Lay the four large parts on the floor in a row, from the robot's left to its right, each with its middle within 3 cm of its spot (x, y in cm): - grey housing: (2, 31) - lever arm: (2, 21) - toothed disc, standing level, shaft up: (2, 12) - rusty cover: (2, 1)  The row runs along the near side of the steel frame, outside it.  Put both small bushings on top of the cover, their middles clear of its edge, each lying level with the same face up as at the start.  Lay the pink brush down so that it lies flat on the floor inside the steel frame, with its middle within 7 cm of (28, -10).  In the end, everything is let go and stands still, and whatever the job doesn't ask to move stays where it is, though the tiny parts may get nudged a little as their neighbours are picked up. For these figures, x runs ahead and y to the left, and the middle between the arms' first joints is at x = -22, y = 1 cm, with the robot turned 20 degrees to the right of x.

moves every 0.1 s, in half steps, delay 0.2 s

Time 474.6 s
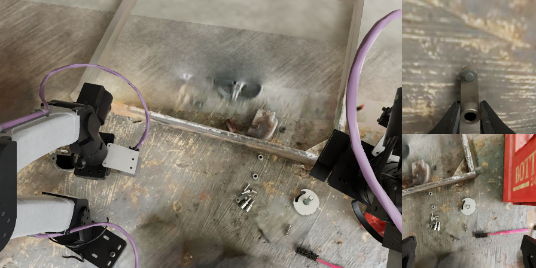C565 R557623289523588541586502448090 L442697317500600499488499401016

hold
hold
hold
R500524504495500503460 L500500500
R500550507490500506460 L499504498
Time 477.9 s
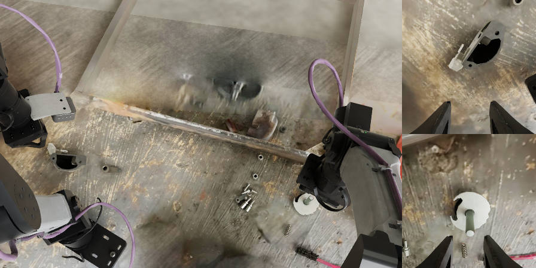C565 R559682298502600502586499449026 L415667325500600498545498411032

R496504489495500503500 L502518503
R496504489495500503500 L500516504
R496504489495500503500 L500510504
R496504489495500503500 L499504503
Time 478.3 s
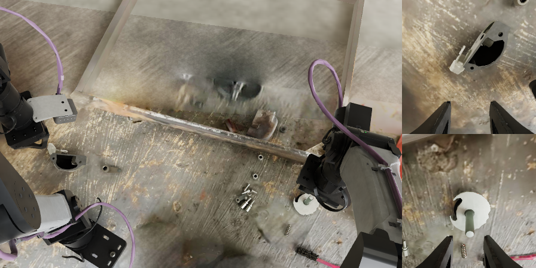C565 R559683298502600501586499449026 L415670324500600498545498411032

R496504489495500503500
R496504489495500503500
R498504489
R498504492
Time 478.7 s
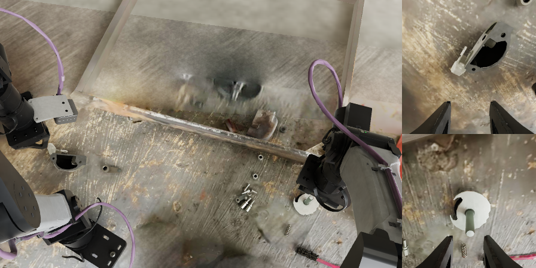C565 R558683297502600501586499449026 L414670325500600499545499411032

R500502496
R501502497
hold
hold
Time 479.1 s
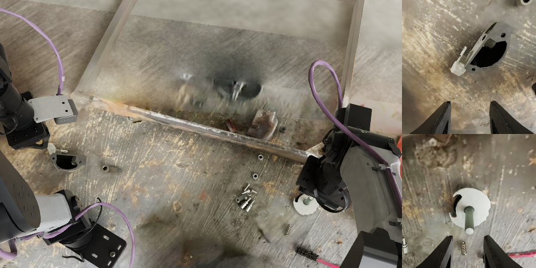C565 R558683296501600499586499449026 L414670325500600498546498411032

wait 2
R501514497
R500524496
R499526498
R500524504
R503520510
R503518510
R502520508
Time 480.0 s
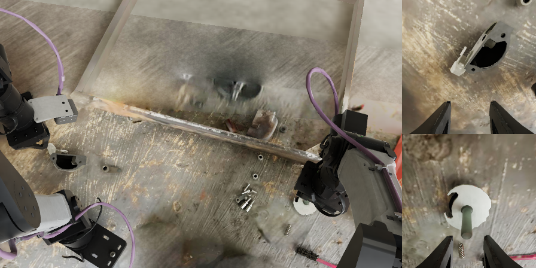C565 R558687295500600497586498449026 L414670325500600498546498411032

R502520508
R503514510
R503512510
R503510510
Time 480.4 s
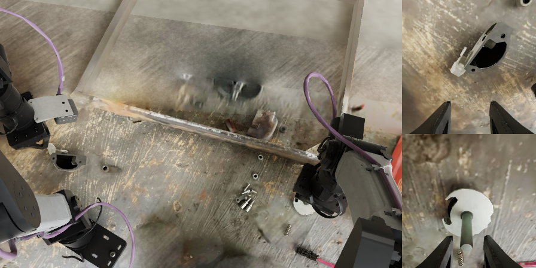C565 R558690295500600497586498449026 L415670325500600499546498411032

R502508508
R501506506
R501502506
R501502506
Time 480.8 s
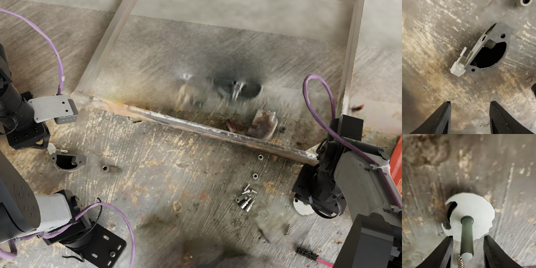C565 R558691295500600498586499449026 L415670325501600499546498411032

R500502504
hold
hold
hold
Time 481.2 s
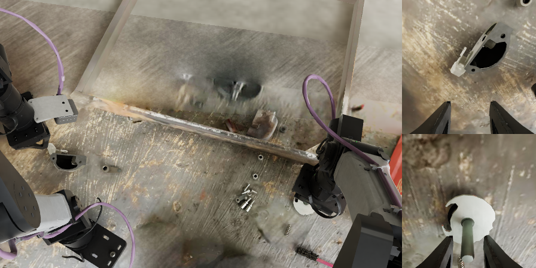C565 R558691296501600499586499449026 L415670325501600499546498411032

R501500502500500500474
R501500502500500500474
R501500502500500500491
R501500502500500500492
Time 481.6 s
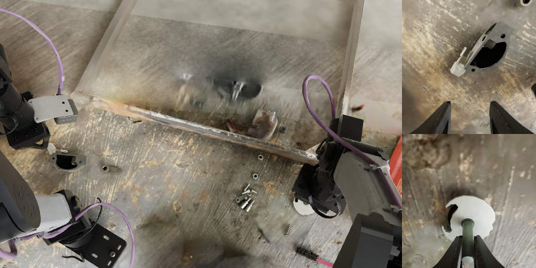C565 R558691296500600499586499449008 L415670325501600499546498411032

R501500502500500500492
R501500502500500500492
R501476506
R501452509
R482434513
R462424518
R437432515
R419440513
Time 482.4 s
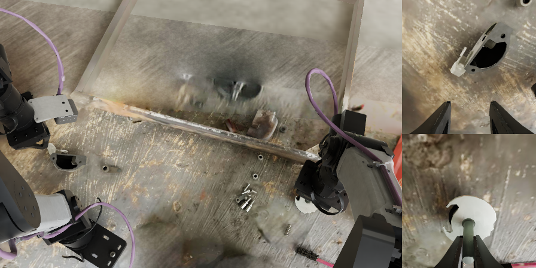C565 R557687297500600497586499449008 L415670325501600499546498411032

R415454514
R416462515504508500492
R416466520506508499492
R416468523508510498492
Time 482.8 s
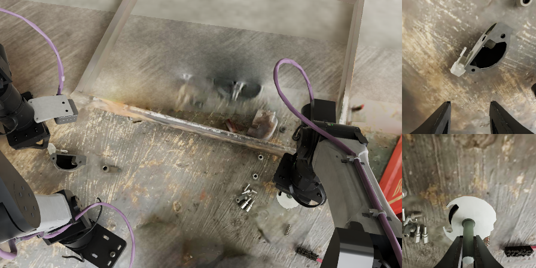C565 R544683298500600495588498452008 L415670325501600499546498411032

R417470524508510498492
R417474524506510499492
R417476524504510500492
R416482523504510500492
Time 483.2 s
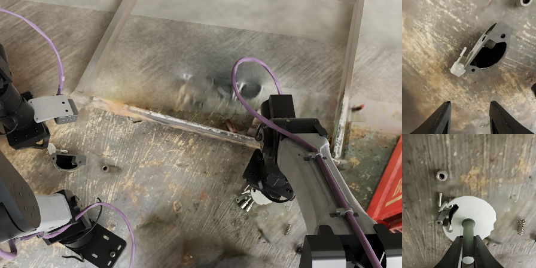C565 R531682300500600497588498453008 L415670325501600499546498411032

R415488518503510501492
R414488517502510499492
R415486518502510499492
R414484519502510499492
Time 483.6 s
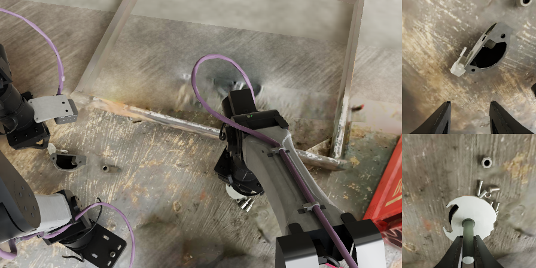C565 R516681303500600498588499452008 L415670325501600499546498411032

R415484518502510499492
R416486515502510499492
R416486515502508499492
R415486514502508499492
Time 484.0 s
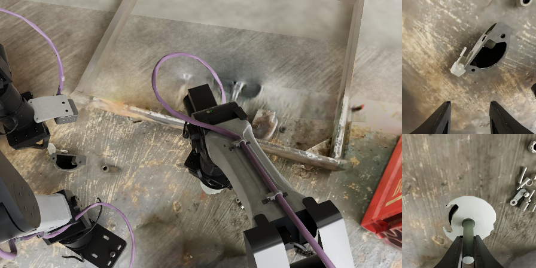C565 R504681306500600498588499452008 L415670325501600499546498411032

R415486514502508499492
R414486512500508500492
R416488511500508500492
R416488511500508500492
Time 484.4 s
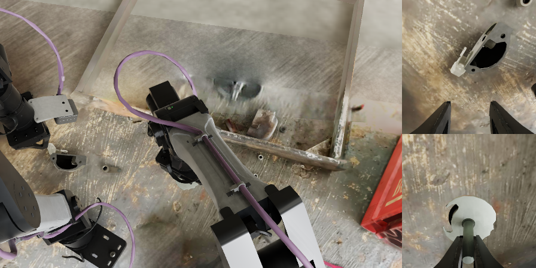C565 R488681309500600499588499452008 L415670325501600499546498411032

R416494508499508498492
R421498508499506498492
R445498502499506498492
R460508499499506498492
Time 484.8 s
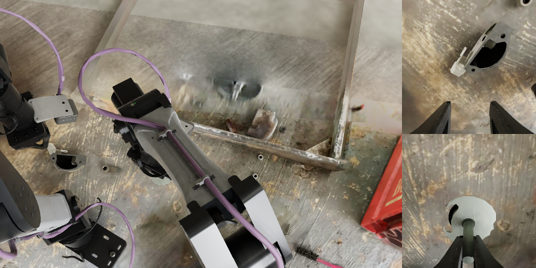C565 R474682312499600499587500451008 L415670325501600499546498411032

R471512499501506497492
R469516502
R470512504
R477508509
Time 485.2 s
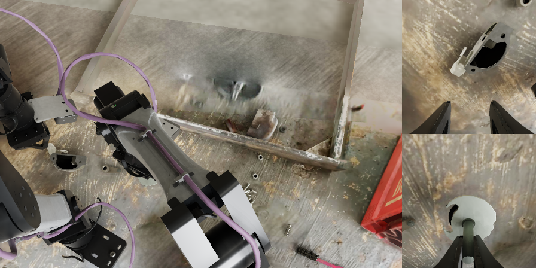C565 R470686311501600497587498450008 L415670325501600499546498411032

R488504514505504501492
R495504515505504501492
R497506514505502501492
R497510511
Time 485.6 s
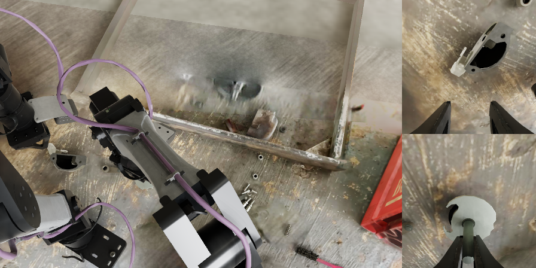C565 R468689311501600496587498450008 L415670325501600499546498411032

R503514510
R505516509
R504510507
R504504507
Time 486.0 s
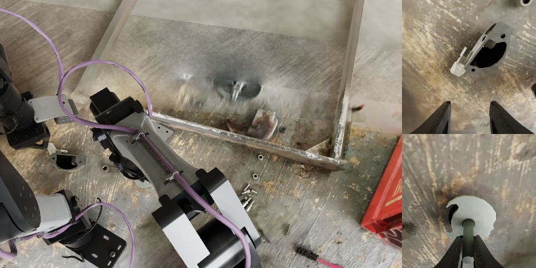C565 R467691312500600498587499450008 L415670325501600499546498411032

R503500505
R503500505
R503500505
R503500505
R503500505
R503500505
R502500503
R502500503
R502500503
R502500503
R502500503
R502500503
R502500503
R502500503
R502500503
R502500503
R502500503
R502500503
R502500503
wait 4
R502500503501502497518
R502500503501502497518
R501500502502500499515
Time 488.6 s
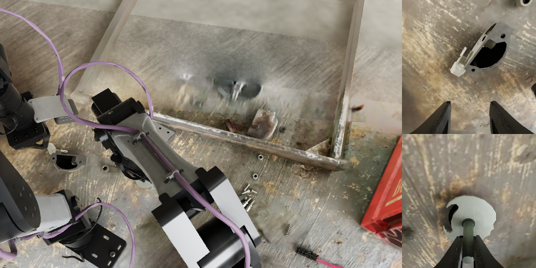C565 R467691312500600498587499450011 L415670325501600499546498411032

R499500494
R496500489
R493498488494500501500
R491470489494500501500
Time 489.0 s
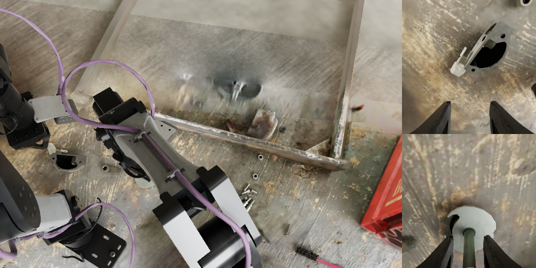C565 R469692314502600501586499449025 L415670325501600499546498411032

R489444493494500501500
R496422498
R510414497
R544436495493498497500
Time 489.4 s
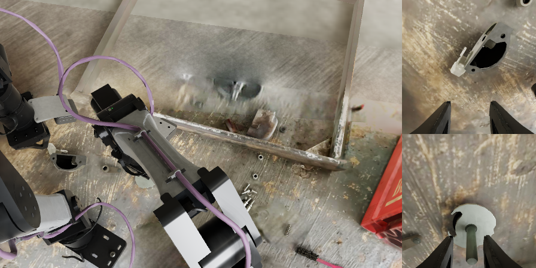C565 R467686316500600504586501449025 L415670325501600499546498411032

R567454499492498495500
R581462507498496497500
R583460513502494499500
R577460519504492500500
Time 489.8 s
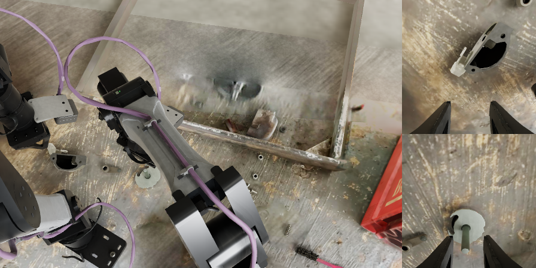C565 R475682319503600502585498447025 L415670325501600499546498411032

R568462527508490502500
R566466528508488502500
R567470525508488502500
R566468528508488502540
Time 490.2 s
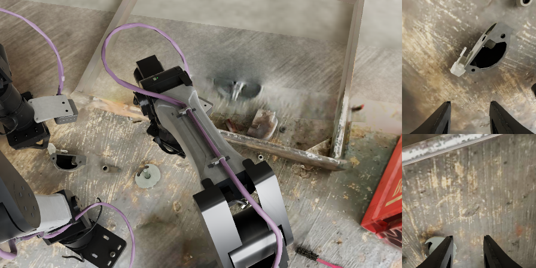C565 R491681324507600503584496447025 L415670325501600499546498411032

R567466530509488504540
R565466531511488503529
R565468531511488503509
R563468532510488501505
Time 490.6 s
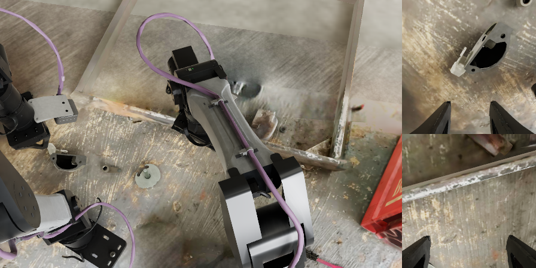C565 R505681330508599506585496447069 L415670325501600499546498411032

R563468535510488501500
R565470534510488501500
R564470536511488503500
R562476542511488503500
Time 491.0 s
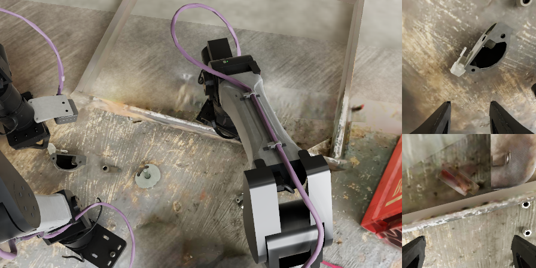C565 R519681335511599509585496448073 L415670325501600499546498411032

R558480542511490503500
R532484534511490503500
R518506526507488503500
R508522521504488502500
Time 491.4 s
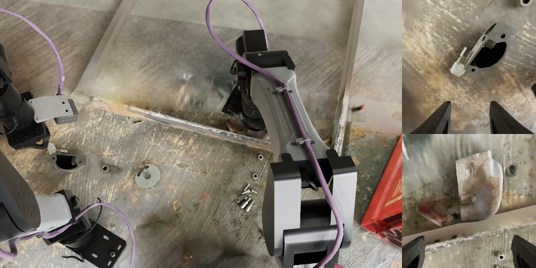C565 R532679340512598514585497448073 L415670325501600499546498411032

R508532516502490503500
R506532510500492504500
R503530505500494504500
R499524505500494504500
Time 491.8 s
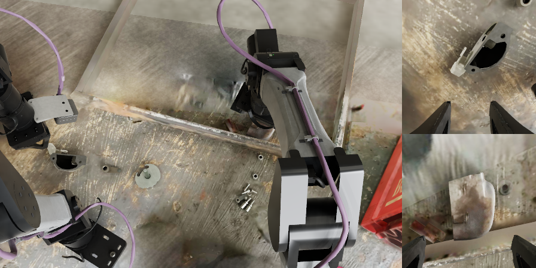C565 R536682342513598516587497450073 L415670325501600499546498411032

R493522504500494504500
R490520503499494505500
R491520501499494505500
R493522500499494505500
